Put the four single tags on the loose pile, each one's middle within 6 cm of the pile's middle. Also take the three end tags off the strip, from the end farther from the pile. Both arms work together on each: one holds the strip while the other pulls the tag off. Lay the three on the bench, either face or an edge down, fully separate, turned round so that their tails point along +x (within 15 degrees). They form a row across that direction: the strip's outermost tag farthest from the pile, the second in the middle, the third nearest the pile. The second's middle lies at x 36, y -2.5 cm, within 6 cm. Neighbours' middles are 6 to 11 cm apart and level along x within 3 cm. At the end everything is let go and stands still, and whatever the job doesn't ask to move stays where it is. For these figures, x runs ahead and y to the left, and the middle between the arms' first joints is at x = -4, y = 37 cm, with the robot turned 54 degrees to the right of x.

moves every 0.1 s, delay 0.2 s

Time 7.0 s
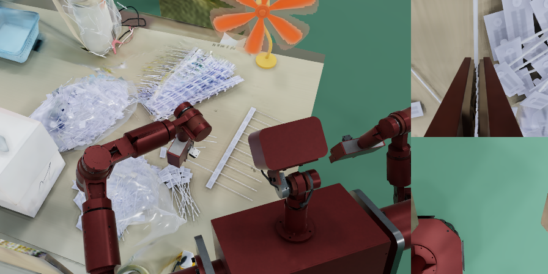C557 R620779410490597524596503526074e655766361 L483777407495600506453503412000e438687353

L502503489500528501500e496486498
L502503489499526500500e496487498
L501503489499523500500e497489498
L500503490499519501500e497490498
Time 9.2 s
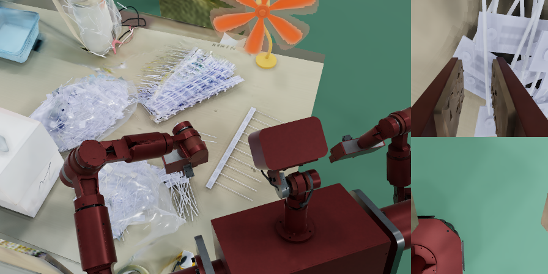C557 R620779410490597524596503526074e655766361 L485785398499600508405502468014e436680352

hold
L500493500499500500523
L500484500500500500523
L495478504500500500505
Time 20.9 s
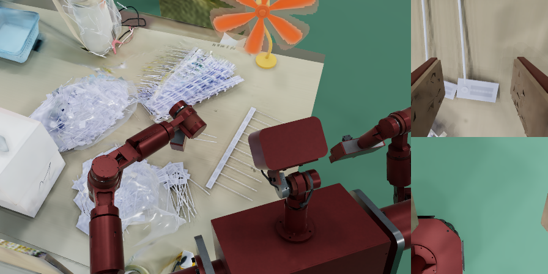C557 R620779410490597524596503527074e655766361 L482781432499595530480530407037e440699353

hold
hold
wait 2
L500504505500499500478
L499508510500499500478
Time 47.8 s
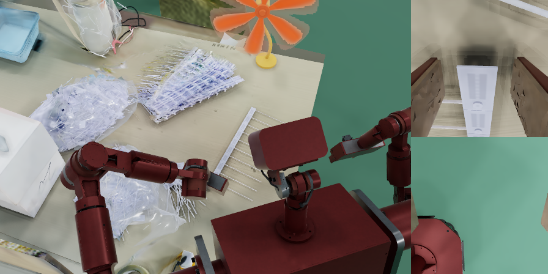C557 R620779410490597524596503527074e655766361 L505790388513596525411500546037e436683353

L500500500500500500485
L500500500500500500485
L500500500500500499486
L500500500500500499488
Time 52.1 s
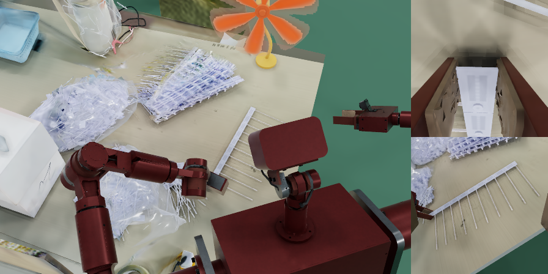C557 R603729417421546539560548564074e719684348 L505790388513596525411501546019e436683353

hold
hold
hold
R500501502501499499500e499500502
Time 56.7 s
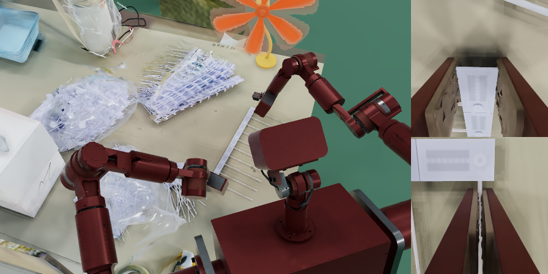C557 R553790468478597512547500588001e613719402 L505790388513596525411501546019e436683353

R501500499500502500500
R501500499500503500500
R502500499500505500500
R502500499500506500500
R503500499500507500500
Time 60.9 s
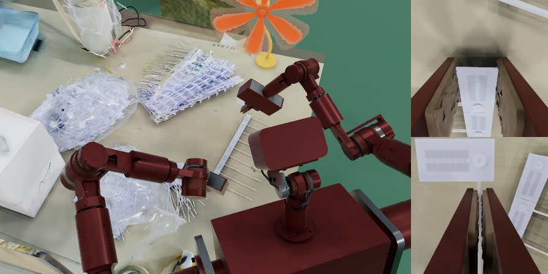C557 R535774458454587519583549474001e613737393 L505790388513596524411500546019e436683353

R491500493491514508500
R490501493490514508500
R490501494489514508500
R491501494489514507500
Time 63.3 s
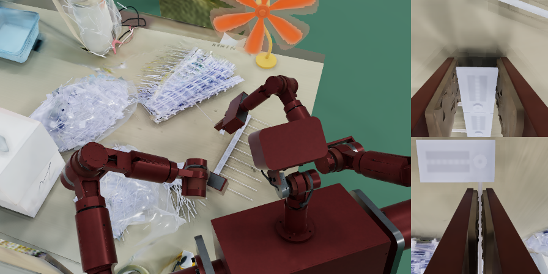C557 R511780442441581501473481406001e592736382 L505790388513596524411500546019e436683353

R494507502
R495507501
R497508501e505498505
R498508501e507498506
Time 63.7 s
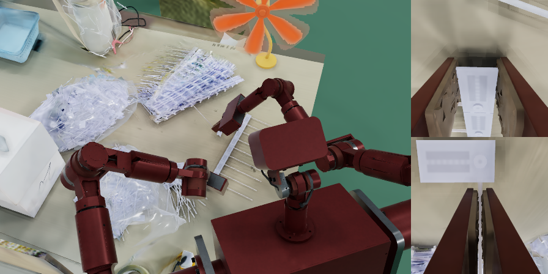C557 R509784443441581501472480406001e592735383 L505790388513596524411500546019e436683353

R499507502
R499505501
R500504500
R500502500500500499514
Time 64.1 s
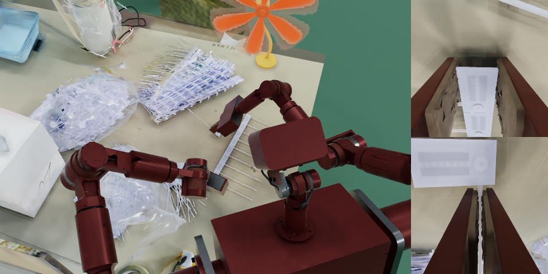C557 R508786443440580501472480406001e593734385 L505790388513596524411500546019e436683353

R500501500500500499514
hold
hold
hold
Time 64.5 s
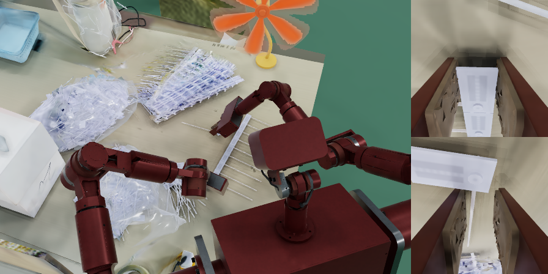C557 R508788443441581501472481406015e593734385 L505790388513596524411500546019e436683353

hold
R502490499500500500507
R503480499500500500507
R512472497500500500532e514507504
R521467494500500500530e520511505
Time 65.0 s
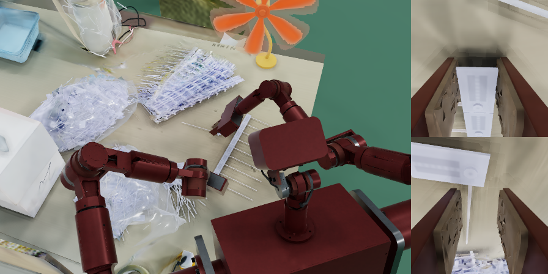C557 R508785443442581500472480406021e593734385 L505790388513596524411500546019e436683353

R515481497501500500508
R504496499
hold
hold
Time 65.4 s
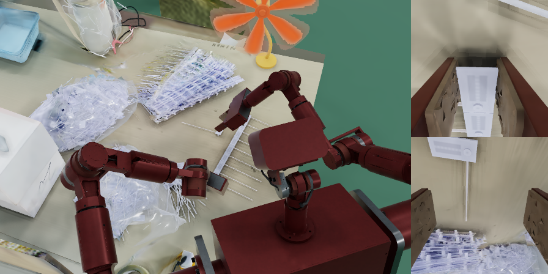C557 R514775442441581501472481406052e598737386 L505790388513596524411500546019e436683353

hold
R506501504500501498500e504497504
R521504513502502493500e516493514
R542506525504505487500e530487525
R561509533504508482500e540482530
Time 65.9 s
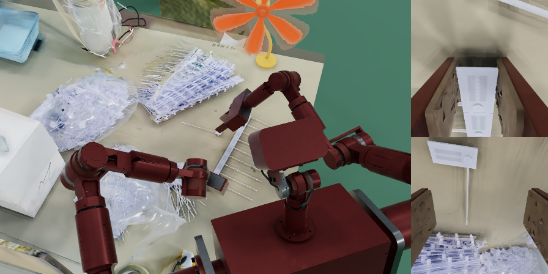C557 R516776443444583502471482406052e600736388 L505790388513596524411500546019e436683353

R570510536504509481500e543478529
R567508533504509484500e540480523
R547504522503507490500e527487514
R519501509501503496500e511495505
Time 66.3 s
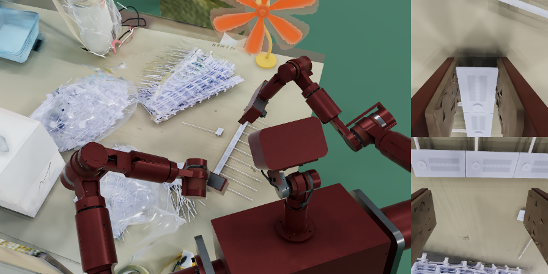C557 R540779455466593512457496410052e614729398 L505790388513596524411500546019e436683353

R503500501
hold
hold
hold
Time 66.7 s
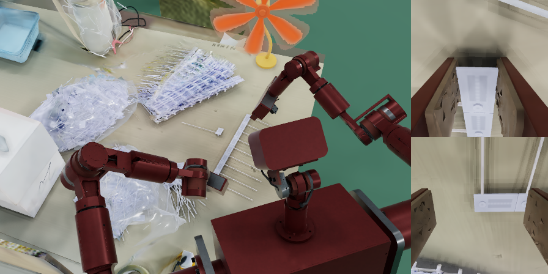C557 R549780459472595515453500412052e620726401 L505790388513596524411500546019e436683353

R501506499500500500464
R502512497500499500464
R502514496500499500487
R502510498
R501511499e495511493
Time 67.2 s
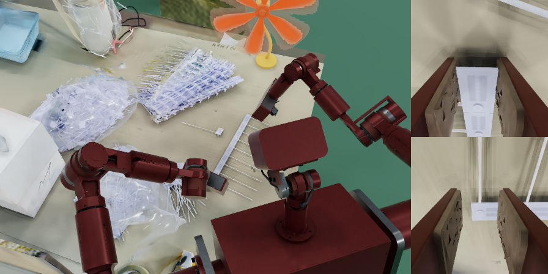C557 R549783458472595514453500412019e620728400 L505790388513596524411500546019e436683353

R500513500e493513492
R499512499
R499508499
R500506500
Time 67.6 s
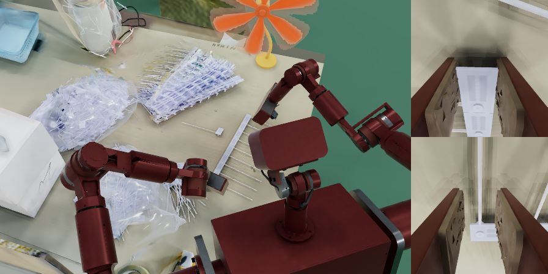C557 R550788458472595515454500411017e620732398 L505790388513596524411500546019e436683353

R500504500500500500483
R500501500500500500483e497504497
Re497503497
hold
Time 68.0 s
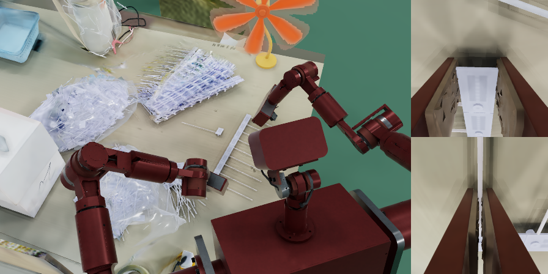C557 R550790458472595515454500411001e619733397 L505790388513596524411500546019e436683353

hold
R500500501500499500500
R500500502500497500500
R500500503500495500500
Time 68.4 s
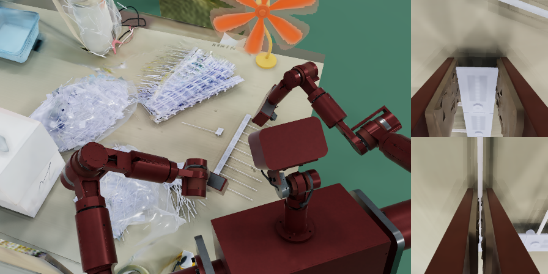C557 R549790458472595515454500411001e618733397 L505790388513596524411500546019e436683353

R499500503500494500500
R499499504500494500500
R499499505499493500500
R498500505500493500500
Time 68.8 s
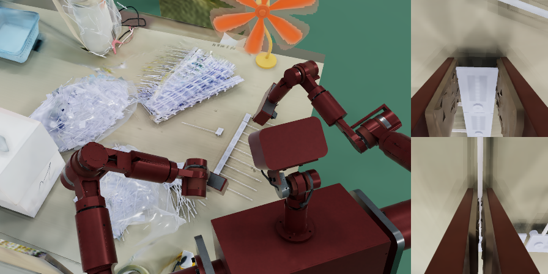C557 R549790460471595513460500408001e618732398 L505790388513596524411500546019e436683353

R498500504500493501500e493494502
R500499505500496501500
R502500506
R504499507
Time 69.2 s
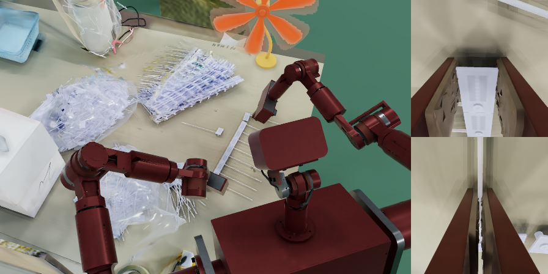C557 R549790462470595510469500405001e616728399 L505790388513596524411500546019e436683353

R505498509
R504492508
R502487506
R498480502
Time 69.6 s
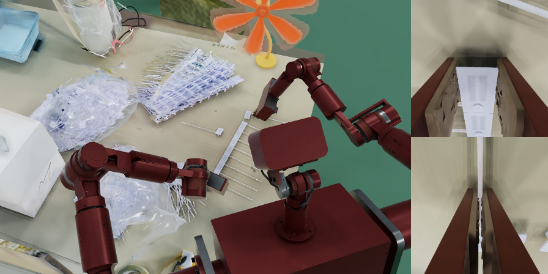C557 R550789464470595509469499405001e615726400 L505790388513596524411500546019e436683353

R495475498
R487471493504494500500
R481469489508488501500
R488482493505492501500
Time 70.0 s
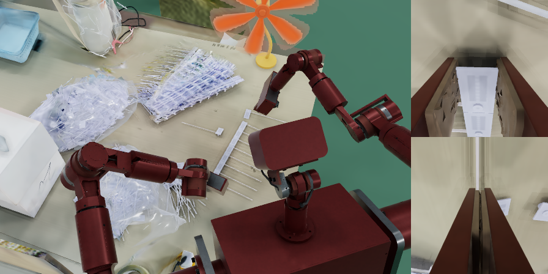C557 R549781465470595510470500404000e615723401 L505790388513596524411500546019e436683353

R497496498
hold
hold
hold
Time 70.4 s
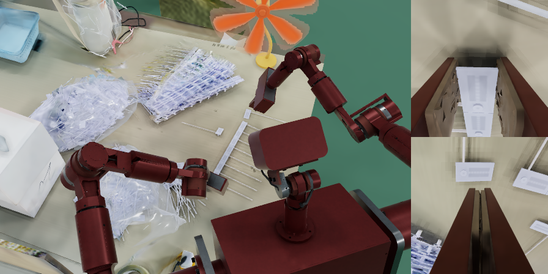C557 R545774462467594513479506402000e615723401 L505790388513596524411500546019e436683353

R504505501499502499518
R506511502498503499518
R507513503498503499507
R507513503498504499500
R507512503498504498500
R507512503498504498500
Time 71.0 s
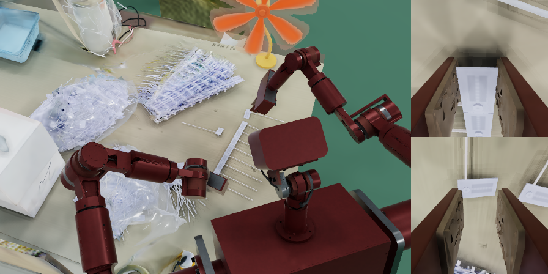C557 R547778463469594512475504403018e615724401 L505790388513596524411500546019e436683353

R507513503498504499500
R507513503498503499500
R507513503498503499500
R503510502
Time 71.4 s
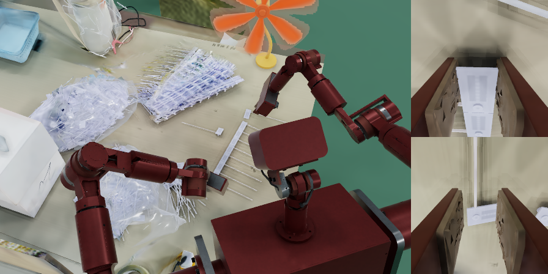C557 R551784464472596510469501405018e615724401 L505790388513596524411500546019e436683353

R500508501
R499507500
R499507500
R499507500
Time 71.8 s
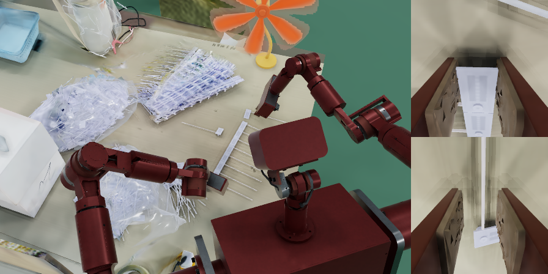C557 R552788465473596510467500406018e614724401 L505790388513596524411500546019e436683353

R500507500
R500505500
hold
hold
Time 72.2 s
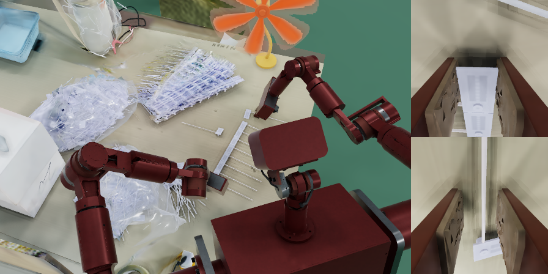C557 R552790465473596510467500406018e614724400 L505790388513596524411500546019e436683353

R500500500
R500500500500500500482
R500500500500500500482
hold
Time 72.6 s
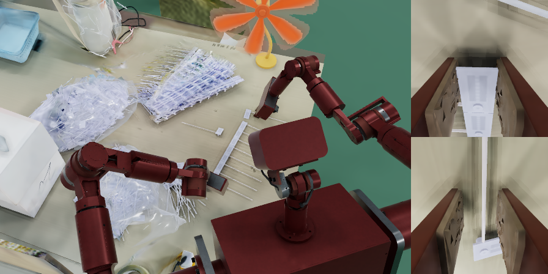C557 R551790465473596509467500405010e614724400 L505790388513596524411500546019e436683353

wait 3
R500493501
R500486501
R500479500
R500474500
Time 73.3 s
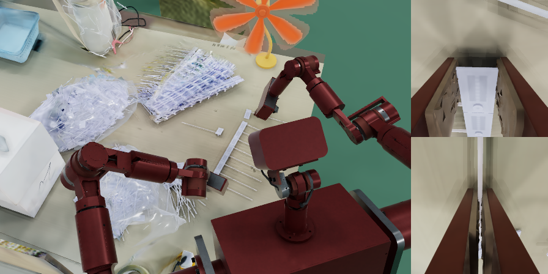C557 R552789465473596509468500405001e613724401 L505790388513596524411500546019e436683353

R500469500
R499467500
R499480501
R500495501
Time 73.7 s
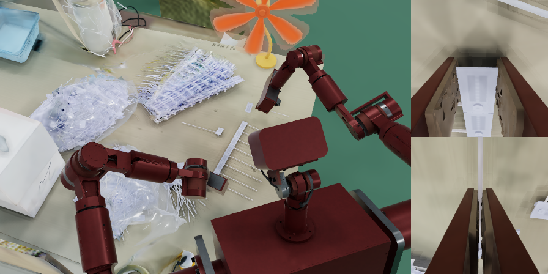C557 R552778465473596509468500405001e614721402 L505790388513596524411500546019e436683353

R500501500
hold
hold
hold
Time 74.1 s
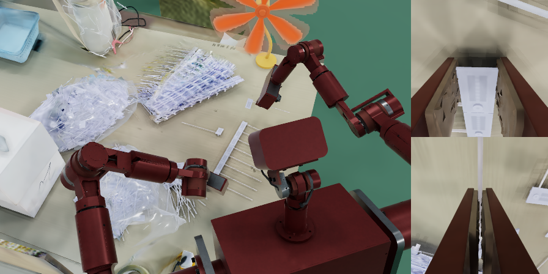C557 R551774465473596510468500405001e614719403 L505790388513596524411500546019e436683353

hold
hold
hold
hold
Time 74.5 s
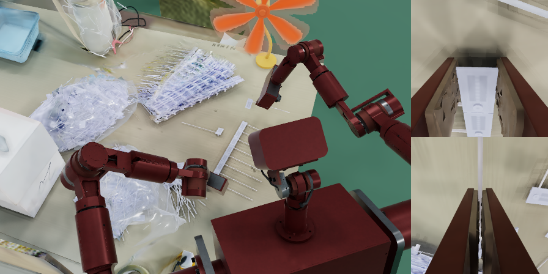C557 R551774465473596510468500405000e614719403 L505790388513596524411500546019e436683353

hold
hold
hold
hold
